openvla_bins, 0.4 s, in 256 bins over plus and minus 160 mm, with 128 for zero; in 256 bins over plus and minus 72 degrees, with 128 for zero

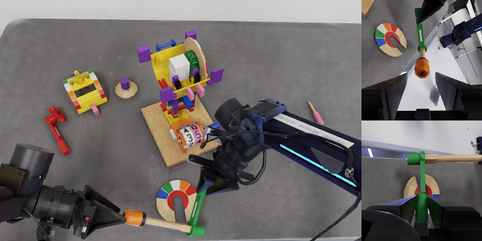R 51 159 613, -51 71 49, -85 -33 -40, 18. L -125 182 529, 85 32 43, 42 9 -90, 44. Camera 700, 2 -51 -86

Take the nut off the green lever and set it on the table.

128 128 128 128 128 128 0 128 128 128 128 128 128 124
